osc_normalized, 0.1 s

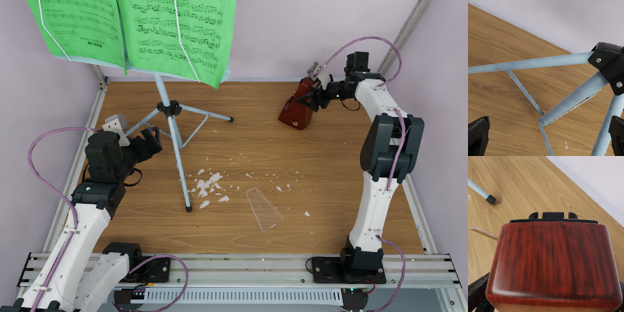R 548 -219 144, 41 72 -56, 86 -51 -3, 70. L 317 276 219, 91 -12 -41, 9 -89 45, 89. Camera -110 18 847, 50 0 -86, 1 -100 0

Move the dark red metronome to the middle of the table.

[0.004, -0.001, -0.001, -0.007, -0.007, 0.002, -0.21, 0.000, 0.000, 0.000, 0.000, 0.000, 0.000, -1.00]
